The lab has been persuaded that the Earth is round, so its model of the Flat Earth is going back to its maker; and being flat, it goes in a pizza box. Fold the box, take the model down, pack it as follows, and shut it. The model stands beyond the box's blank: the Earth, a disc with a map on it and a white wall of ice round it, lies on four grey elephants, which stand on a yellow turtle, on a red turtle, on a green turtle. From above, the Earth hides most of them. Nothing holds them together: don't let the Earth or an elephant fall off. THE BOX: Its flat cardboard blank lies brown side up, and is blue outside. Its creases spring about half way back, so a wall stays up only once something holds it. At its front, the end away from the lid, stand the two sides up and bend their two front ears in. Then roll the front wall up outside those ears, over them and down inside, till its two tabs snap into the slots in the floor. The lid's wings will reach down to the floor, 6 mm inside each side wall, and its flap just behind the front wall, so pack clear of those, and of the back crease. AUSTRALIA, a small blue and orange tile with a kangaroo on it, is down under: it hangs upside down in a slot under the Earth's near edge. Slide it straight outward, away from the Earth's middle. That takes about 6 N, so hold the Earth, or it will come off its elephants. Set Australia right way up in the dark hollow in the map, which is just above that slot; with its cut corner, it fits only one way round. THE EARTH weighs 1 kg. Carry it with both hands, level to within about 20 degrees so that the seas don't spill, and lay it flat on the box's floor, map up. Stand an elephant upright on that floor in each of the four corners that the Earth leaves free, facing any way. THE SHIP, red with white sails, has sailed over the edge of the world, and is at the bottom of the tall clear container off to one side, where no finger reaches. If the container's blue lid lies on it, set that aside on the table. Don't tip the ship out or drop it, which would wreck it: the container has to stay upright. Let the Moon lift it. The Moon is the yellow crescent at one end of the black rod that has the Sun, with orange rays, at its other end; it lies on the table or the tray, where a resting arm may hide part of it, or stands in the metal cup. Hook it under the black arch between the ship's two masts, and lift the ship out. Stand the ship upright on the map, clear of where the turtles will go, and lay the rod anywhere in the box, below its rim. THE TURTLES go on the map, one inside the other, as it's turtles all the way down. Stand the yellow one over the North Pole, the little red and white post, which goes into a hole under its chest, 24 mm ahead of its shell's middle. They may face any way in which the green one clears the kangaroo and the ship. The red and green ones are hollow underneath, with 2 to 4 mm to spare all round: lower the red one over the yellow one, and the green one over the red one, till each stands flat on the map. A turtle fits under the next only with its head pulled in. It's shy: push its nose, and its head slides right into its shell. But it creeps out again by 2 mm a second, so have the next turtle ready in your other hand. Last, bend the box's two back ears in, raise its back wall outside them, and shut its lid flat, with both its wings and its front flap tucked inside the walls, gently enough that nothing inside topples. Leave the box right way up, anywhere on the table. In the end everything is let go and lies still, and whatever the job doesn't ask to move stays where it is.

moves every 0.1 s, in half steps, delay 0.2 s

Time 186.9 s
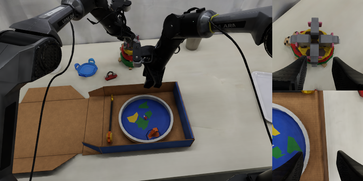C550 R509619354466594502498497600046 L490603397534585540575501434036

R489506489496494502500
R493504491
R493504491
R495506491
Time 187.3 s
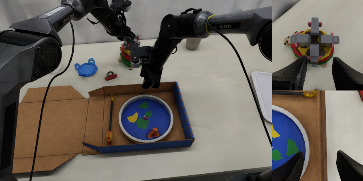C550 R507619354465594500495498600046 L490603397534585540575501434036

R495504491
R495504491
R497502494
hold
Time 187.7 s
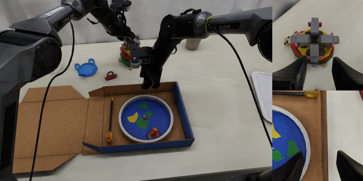C550 R507619353465594499494498600046 L490603397534585540575501434036

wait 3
R500506500
R502514498
R502520496
R505524494
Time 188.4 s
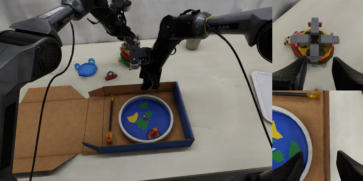C550 R506620353465594498493499600046 L490603397534585540575501434036

R504518496
R502512500
R502520502
R502534502
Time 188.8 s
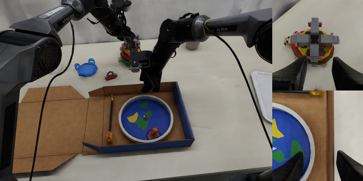C550 R507622351465594497492500600046 L490603397534585540575501434036

R502544502
R502544502
R502534502
R502528502
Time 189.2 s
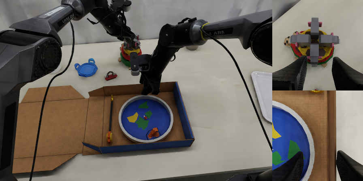C550 R507626351465594497492500600046 L490603397534585540575501434036

R502524502
R504518502
R504518502
R504520502
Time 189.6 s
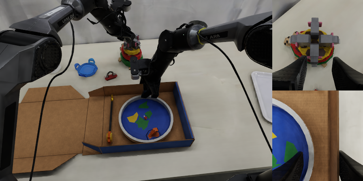C550 R506630351465594497492500600046 L490603397534585540575501434036

R504520502
R504514502
R504510502
R506506505
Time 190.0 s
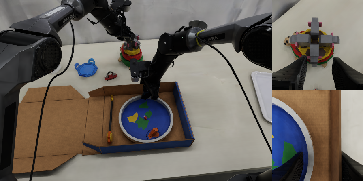C550 R506633351465594497492500600046 L490603397534585540575501434036

R505506507
R505506509502502498491
R505504509502502498491
R505502507500502500489
R505502507500502500493
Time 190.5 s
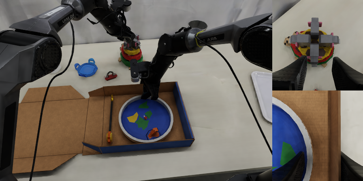C550 R506633352465594498492500600041 L490603397534585540575501434036

R506502505500502498495
R506504503
R506504503
R506504503
